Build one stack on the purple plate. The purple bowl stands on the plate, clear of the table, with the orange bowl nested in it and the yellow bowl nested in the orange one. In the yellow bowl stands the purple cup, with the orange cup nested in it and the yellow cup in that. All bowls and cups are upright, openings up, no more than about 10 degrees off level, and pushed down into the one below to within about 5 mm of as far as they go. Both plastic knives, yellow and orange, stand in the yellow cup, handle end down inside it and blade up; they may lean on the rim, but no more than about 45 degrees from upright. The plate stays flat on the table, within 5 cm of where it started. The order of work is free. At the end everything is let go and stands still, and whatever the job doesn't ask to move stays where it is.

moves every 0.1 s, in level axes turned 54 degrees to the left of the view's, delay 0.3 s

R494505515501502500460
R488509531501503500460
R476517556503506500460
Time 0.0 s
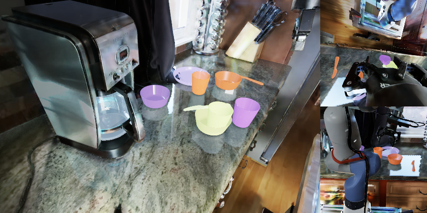C528 R516605479473594481405471493088e481514389

R467523575503509500463
R463526584502510499473
R464526586501511499483
R466525586501511499493
R468524586502511499500
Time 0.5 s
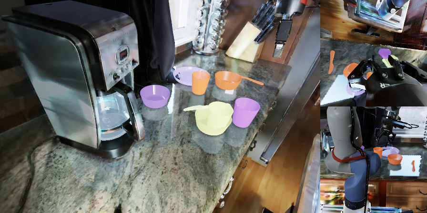C528 R509610493472595487404472496050e482513396

R468524585502511499500
R468524585503511500500
R467524586503511500500
R467525586503511499500
R467525587502511499500
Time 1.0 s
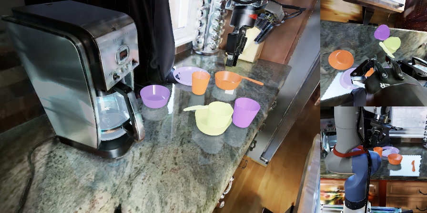C528 R494621526473596495404473508038e481513421

R466525588502511499500
R468524584503511499500
R470523580503510499500
R476518564502508500500
R482514552501507500500
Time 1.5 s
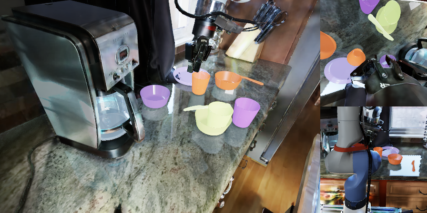C528 R481630554474597502405474518038e478519443

R490507533501505501500
R496501519501504501500
R498497511501503501500
R498496507
R498496506
